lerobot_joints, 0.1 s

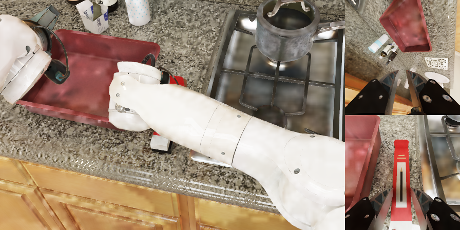R joints -4 -93 5 -62 144 16 -84, 568 88 47, 49 -8 -87, -16 -99 -1, 37. L joints -83 -67 81 -106 -24 7 -36, 559 309 314, 75 27 -61, -60 66 -45, 17. Camera -13 -19 839, 60 9 -79, 6 -100 -7
{"right_j1.pos": -3.6, "right_j2.pos": -93.1, "right_j3.pos": 5.2, "right_j4.pos": -61.8, "right_j5.pos": 144.0, "right_j6.pos": 15.7, "right_j7.pos": -84.2, "right_grip.pos": 43, "left_j1.pos": -83.4, "left_j2.pos": -66.6, "left_j3.pos": 80.6, "left_j4.pos": -105.8, "left_j5.pos": -23.6, "left_j6.pos": 6.6, "left_j7.pos": -35.8, "left_grip.pos": 19}

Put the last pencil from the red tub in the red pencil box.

{"right_j1.pos": -1.9, "right_j2.pos": -93.4, "right_j3.pos": 1.5, "right_j4.pos": -61.0, "right_j5.pos": 146.0, "right_j6.pos": 14.5, "right_j7.pos": -82.1, "right_grip.pos": 27, "left_j1.pos": -83.4, "left_j2.pos": -66.6, "left_j3.pos": 80.6, "left_j4.pos": -105.8, "left_j5.pos": -23.6, "left_j6.pos": 6.6, "left_j7.pos": -35.8, "left_grip.pos": 20}
